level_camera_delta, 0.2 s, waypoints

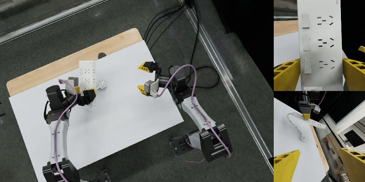R 14 1076 275, -96 20 22, 2 -70 72, 94. L -242 1141 232, 53 58 61, 82 -54 -19, 86. Camera 1295, 0 98 19, 100 0 0

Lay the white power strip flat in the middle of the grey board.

R531523489467519489501 L486508482497524516460
